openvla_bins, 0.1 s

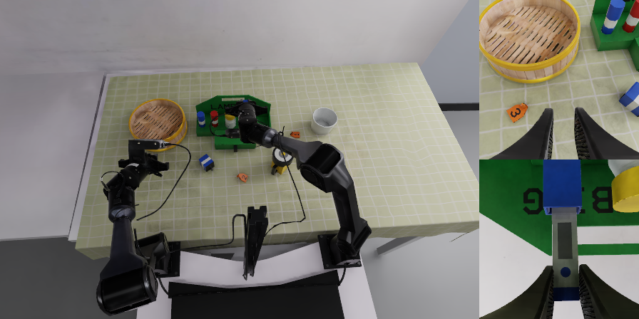R 21 -206 1062, -2 -53 85, -100 3 -1, 18. L -277 -7 922, 6 -32 94, 100 7 -4, 15. Camera 991, 0 -48 -88

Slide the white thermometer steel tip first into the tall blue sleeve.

128 131 133 128 128 128 0 128 128 128 128 128 128 40
